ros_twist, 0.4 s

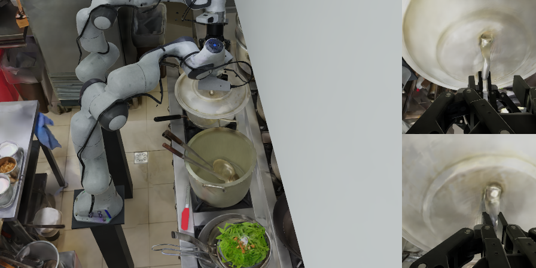R 528 49 538, 5 31 -95, -98 18 1, 11. L 543 132 610, -9 -49 -87, 98 -18 0, 50. Camera 321 -1318 1968, 7 61 -79, 99 -11 0

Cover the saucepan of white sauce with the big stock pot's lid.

right_twist: {linear: {x: 0.003, y: 0.003, z: 0.000}, angular: {x: 0.00, y: 0.01, z: 0.00}}
right_gripper: {position: 0.000}
left_twist: {linear: {x: -0.004, y: -0.046, z: -0.090}, angular: {x: 0.05, y: 0.05, z: 0.02}}
left_gripper: {position: 0.050}
